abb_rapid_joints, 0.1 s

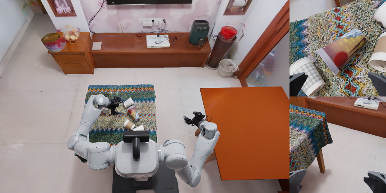R joints -112 -69 138 -115 -1 36 71, 354 -397 183, 75 34 -57, 40 -92 -1, 79. L joints 60 -44 -64 -95 7 9 -81, 436 150 161, 13 -58 -80, -95 15 -26, 79. Camera -163 -47 1362, 51 0 -86, -1 -100 -1
T_ROB_R: MoveAbsJ [-111.6,-68.5,138.0,-114.6,-1.1,36.1,70.7], vmax, fine, tool0;
T_ROB_R: g_MoveTo 78.8;
T_ROB_L: MoveAbsJ [60.0,-44.5,-63.8,-95.4,6.8,8.9,-81.3], vmax, fine, tool0;
T_ROB_L: g_MoveTo 78.8;

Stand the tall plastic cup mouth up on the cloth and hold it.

T_ROB_L: MoveAbsJ [51.5,-46.7,-55.7,-90.1,6.7,2.5,-84.6], vmax, fine, tool0;
